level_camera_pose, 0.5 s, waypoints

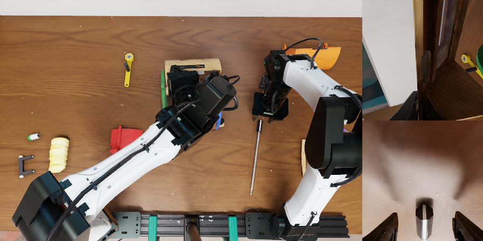R 268 759 264, -2 98 -22, 98 -3 -22, 48. L -17 541 319, -30 32 90, 2 94 -33, 3. Camera 786, 0 95 32, 100 0 0
R567690316498598478598497478048 L496635330470532590502594467003

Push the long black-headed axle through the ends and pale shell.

R566693313498597475598497479048 L496635330470532590502594467000
